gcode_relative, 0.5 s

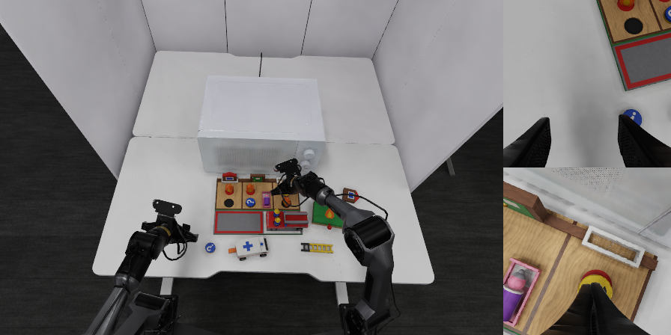R 440 -96 84, 44 17 -88, 41 -91 2, 0. L 226 259 192, 52 -11 -85, -21 -98 0, 50. Camera -93 47 1073, 52 -1 -85, 2 -100 2

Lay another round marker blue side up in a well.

T1 G91 G1 X1.3 Y-2.8 Z-8.5 A-0.2 B2.0 C-0.9 S0.0
T2 G91 G1 X0.0 Y0.0 Z0.0 A0.0 B0.0 C0.0 S49.7
